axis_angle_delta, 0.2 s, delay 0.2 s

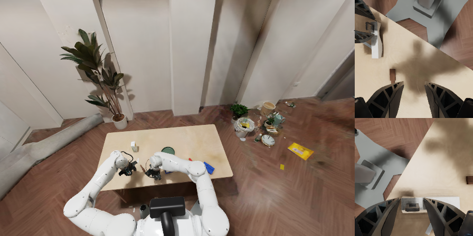R 396 128 53, -14 22 -96, 84 55 0, 35. L 419 292 123, 2 -17 -99, -55 82 -15, 30. Camera -78 -30 1257, 68 -5 -73, -7 -100 0

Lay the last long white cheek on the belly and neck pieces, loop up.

right position: 0.1 -0.2 -0.1; rotation: -0.69 -0.68 0.27 0.3; gripper: 0.0
left position: 0.0 0.0 0.0; gripper: 3.0
